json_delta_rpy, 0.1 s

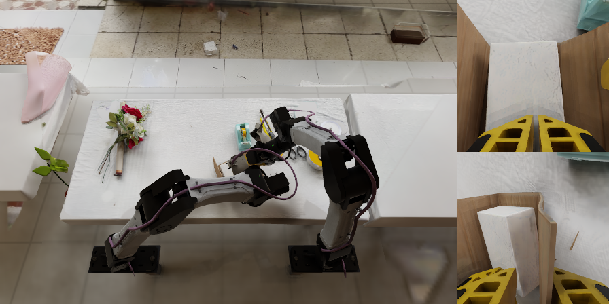R 309 -91 59, -14 67 -72, 24 -69 -69, 22. L 253 -46 50, 61 22 -76, 39 -92 4, 3. Camera -98 -8 911, 47 -1 -88, 0 -100 0

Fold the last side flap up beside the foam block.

{"right": {"position": {"x": -0.7, "y": 2.4, "z": 0.9}}, "left": {"position": {"x": 0.4, "y": 0.0, "z": 0.0}, "grip": 0.03}}
